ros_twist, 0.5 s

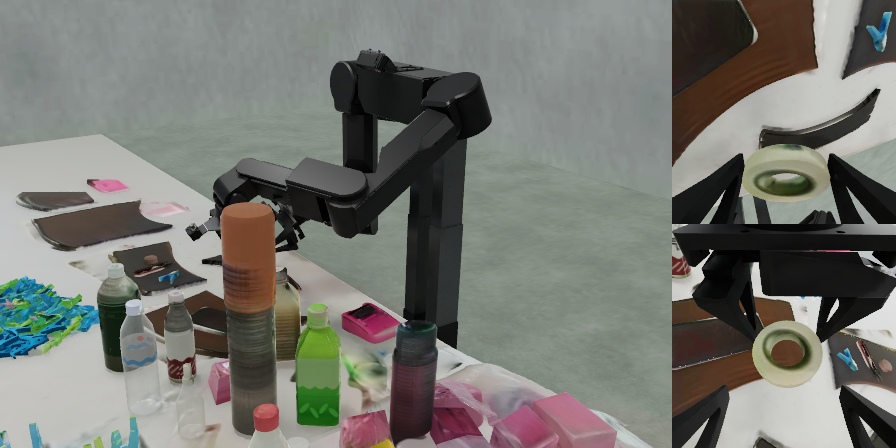R 498 -39 171, 85 -15 -50, 4 -93 36, 85. L 568 -44 161, -13 -36 -92, 3 -93 36, 65. Base. Camera 1202 1429 800, -50 -80 -34, -85 53 0

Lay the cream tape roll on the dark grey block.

right_twist: {linear: {x: 0.038, y: -0.022, z: -0.019}, angular: {x: 0.00, y: 0.00, z: -0.04}}
right_gripper: {position: 0.086}
left_twist: {linear: {x: 0.000, y: 0.000, z: 0.000}, angular: {x: 0.00, y: 0.00, z: 0.00}}
left_gripper: {position: 0.054}
cmd_vel: {linear: {x: 0.000, y: 0.000}, angular: {z: 0.000}}
